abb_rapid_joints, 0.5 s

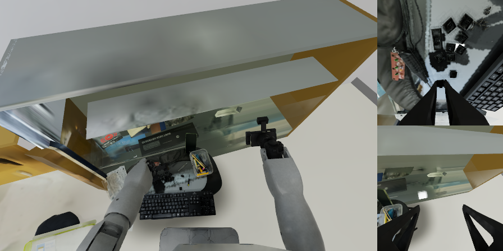R joints 7 -8 1 97 1 -40 1, 586 -278 346, 77 -6 -63, 3 -99 14, 89. L joints 8 15 -20 -49 -50 24 49, 445 281 36, 1 0 -100, -91 -42 -1, 17. Torso joints -240. Base. Camera 161 61 1088, 53 0 -85, 0 -100 -1
T_ROB_R: MoveAbsJ [6.8,-8.2,0.6,96.7,0.5,-39.5,0.7], vmax, fine, tool0;
T_ROB_R: g_MoveTo 89.4;
T_ROB_L: MoveAbsJ [7.9,15.5,-19.8,-49.3,-49.6,23.7,48.9], vmax, fine, tool0;
T_ROB_L: g_MoveTo 16.7;
Set_torso [-240.0];
Set_base [0.0,0.0,0.0];

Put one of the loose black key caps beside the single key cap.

T_ROB_L: MoveAbsJ [7.7,15.6,-19.8,-49.5,-49.6,23.8,49.2], vmax, fine, tool0;
T_ROB_L: g_MoveTo 10.3;
Set_base [-0.1,0.1,0.0];
